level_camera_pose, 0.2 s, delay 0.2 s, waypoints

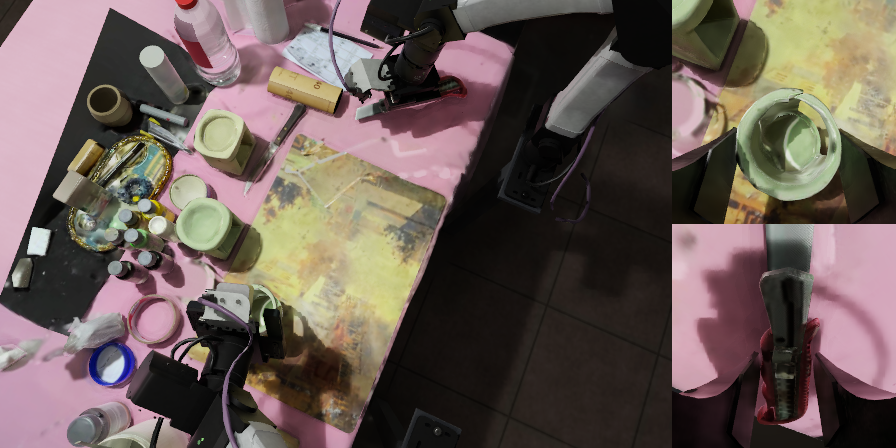R 149 757 424, -13 99 -3, -30 -1 95, 43. L -130 693 19, 12 56 82, 99 -6 -10, 75. Camera 787, 0 98 22, 100 0 0
R537689356487599497470499595043 L468673255512556582599494490075

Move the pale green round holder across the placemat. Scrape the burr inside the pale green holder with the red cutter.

R536685355489599487421499561000 L485666280533550580592502461034
